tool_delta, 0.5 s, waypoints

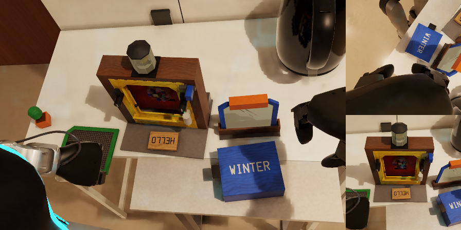R 118 521 210, -30 94 -19, -49 2 87, 33, tips -30 63 127, -28 104 123, -56 44 54. L -340 673 266, -42 83 36, 83 51 -22, 16, tips 6 73 130, 2 95 132, 43 41 59. Camera 708, -17 86 48, 98 20 0

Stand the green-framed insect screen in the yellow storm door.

R500500500500500500496i500501500m500500500 L497528499545531543518t501495501i501505502
